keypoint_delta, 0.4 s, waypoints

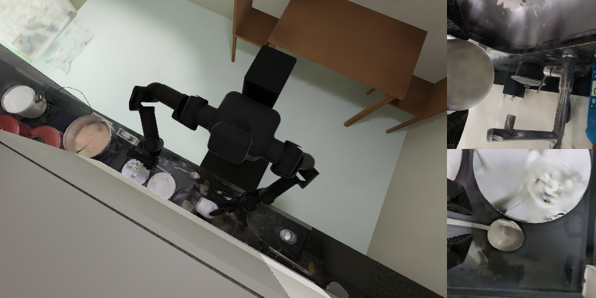R -445 1329 231, -14 99 6, 40 0 92, 28. L -88 1226 -60, -95 18 -25, -12 -96 -24, 90. Camera 1357, 0 97 25, 100 0 0

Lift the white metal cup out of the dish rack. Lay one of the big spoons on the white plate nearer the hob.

R501516500499500496502500505 L500500500505538509495461490
